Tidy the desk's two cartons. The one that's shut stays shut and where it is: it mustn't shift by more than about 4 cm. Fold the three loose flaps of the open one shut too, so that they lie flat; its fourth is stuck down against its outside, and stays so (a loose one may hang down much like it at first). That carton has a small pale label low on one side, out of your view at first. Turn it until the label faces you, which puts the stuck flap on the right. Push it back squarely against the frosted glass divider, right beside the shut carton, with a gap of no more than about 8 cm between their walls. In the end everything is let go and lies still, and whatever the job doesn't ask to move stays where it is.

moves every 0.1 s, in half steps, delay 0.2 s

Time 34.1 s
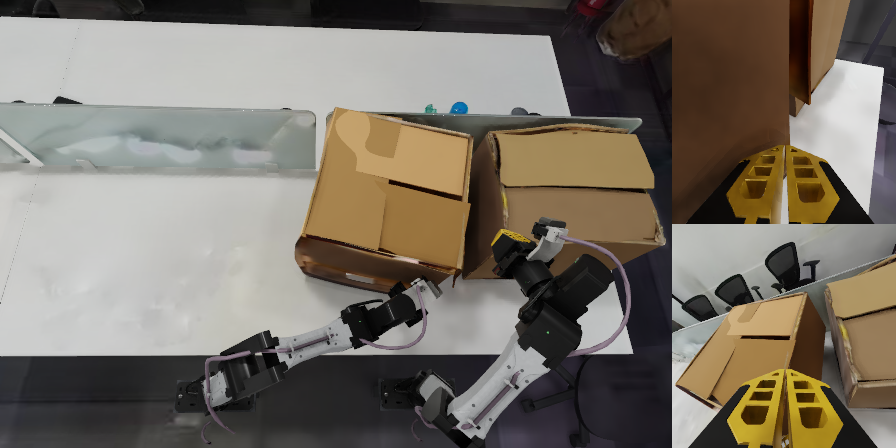C568 R594684321480539590593536505000 L574749308577539550554501416000

R497498472 L512488558507486496500
R493496474504500500500 L510492558507486496500
R494496475 L507492557507486496500
R494498475506500501500 L507492557506486499500
R495496477 L505492558506486499500
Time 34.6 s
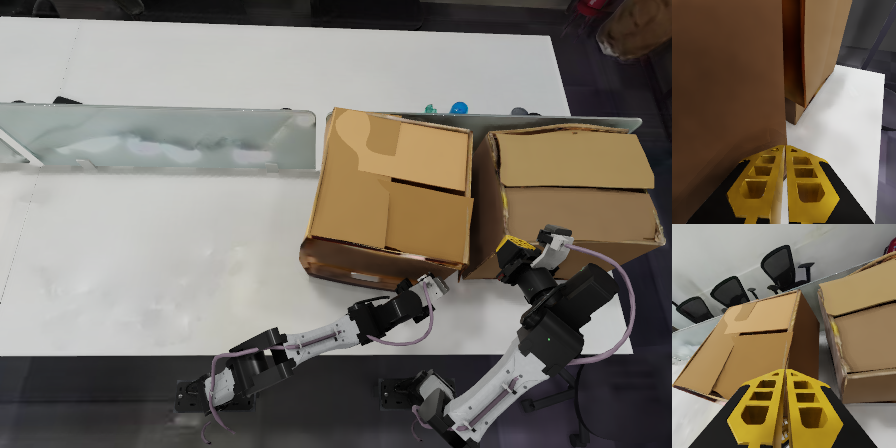C568 R595684319483539590594535503000 L578749310578537551554501416000

R492496479504500500500 L501492556506486499500
R490494483 L495494553506486499500
R488494484 L493496549506486499500
R489494486 L493496549506486501500
R489494486 L491496550506486501500
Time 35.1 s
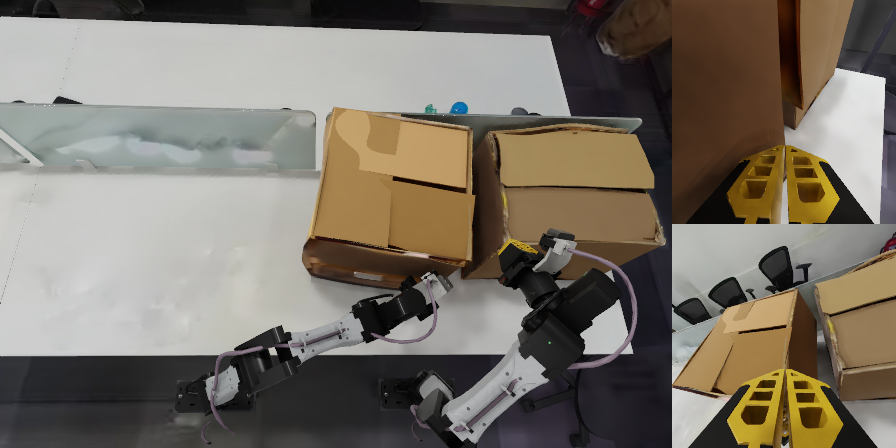C568 R596684317484539591594535502000 L580749311578536551554500416000

R489494486 L490496548506486501500
R489494486 L490496548506486501500
R489494486 L490496548506486501500
R489494486 L490496548506486501500
R488496488 L490496548506486501500
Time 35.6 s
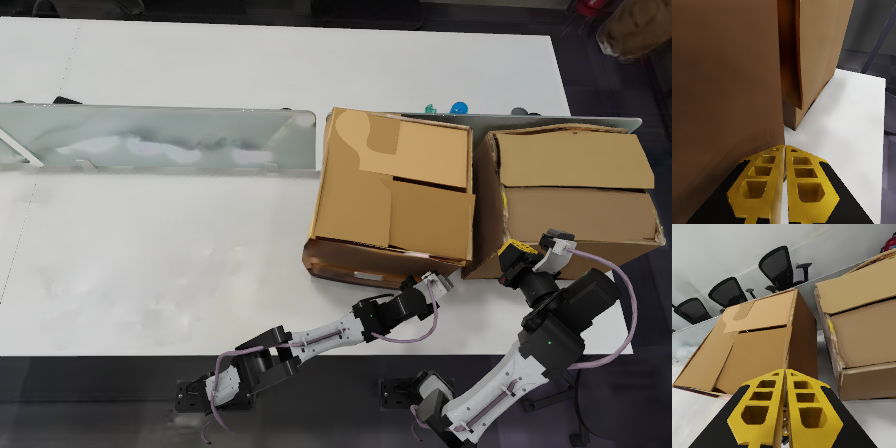C568 R596684317484539591594534501000 L580748311578536551554500416000

R491500494 L490496548506486501500
L487498543506486501500
R500504500 L484500538503488501500
L483500534503488501500
L483500534503488501500
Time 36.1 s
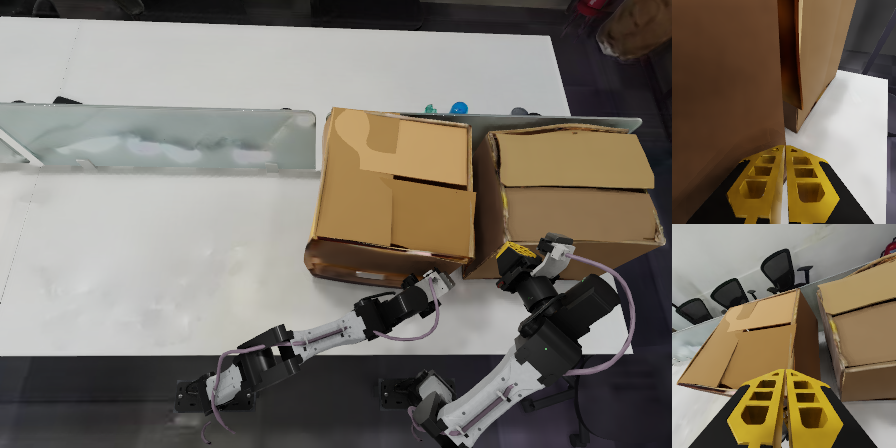C568 R595683316484537591594534503000 L581748313578535552555501416000

L483500534503488501500
L483500534503488501500
L483500534503488501500
L484500531503488501500
L486500527503490501500
L489500521502492499500
L490500518500492500500
L491500515500492500500
